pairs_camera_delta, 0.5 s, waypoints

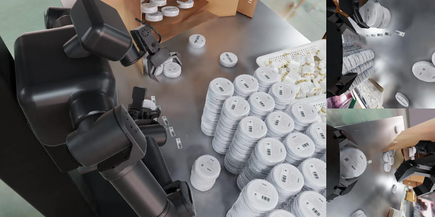R -71 -3 1164, 19 -29 94, 97 20 -14, 90. L 35 -134 1118, 55 71 43, 76 -65 10, 106. Camera 1016, 1 -60 -80

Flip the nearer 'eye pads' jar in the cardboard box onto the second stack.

R: position x=-2 y=+12 z=+9 rotation rx=+0.0 ry=+0.0 rz=-0.4 grip=-37 | L: position x=+0 y=+1 z=+1 rotation rx=+0.1 ry=+0.0 rz=-0.1 grip=+1
